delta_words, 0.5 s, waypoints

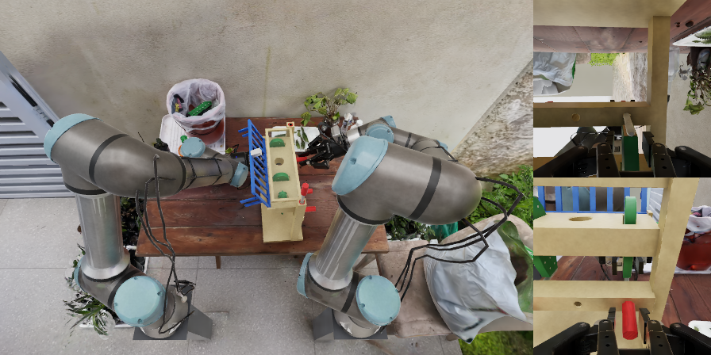R 131 890 620, -86 50 -6, -7 1 100, 30. L 44 870 616, 99 -9 12, -12 -1 99, 36. Camera 1036, 0 85 52, 100 0 0

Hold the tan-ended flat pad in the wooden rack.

R left 2 down 2 tipright 1 close 1 L right 2 tipaway 0
